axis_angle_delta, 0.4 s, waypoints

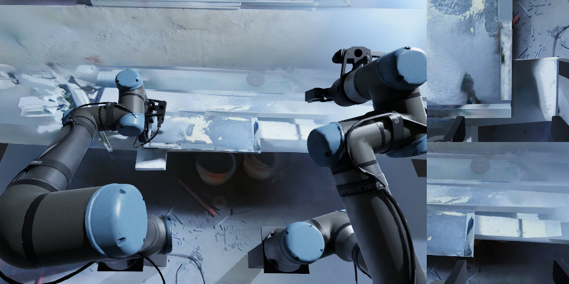R 373 -358 435, 48 2 -88, 2 -100 -1, 87. L 423 229 150, -1 0 -100, -100 4 1, 88. Camera -92 -35 1033, 47 0 -88, 1 -100 0

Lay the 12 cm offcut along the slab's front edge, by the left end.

right gripper: 8.8
left position: -0.4 7.5 14.5; rotation: -0.09 -0.99 0.07 0.2
